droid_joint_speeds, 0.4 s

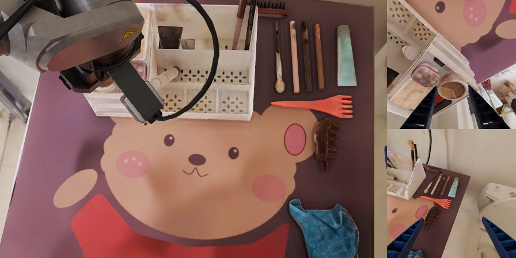R joints 18 -23 -33 -143 124 -71 71, 339 -320 170, 78 20 -59, 27 -96 4, 101. L joints -100 43 -94 -79 -86 -71 -12, 465 134 118, 11 11 -99, -69 72 0, 52. Camera 159 -6 802, 30 0 -95, 0 -100 0

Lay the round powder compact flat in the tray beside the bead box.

[0.00, 0.00, 0.00, 0.00, 0.00, 0.00, 0.00, 0.00, -0.01, 0.01, 0.00, -0.02, 0.00, 0.00, 0.00, 0.38]
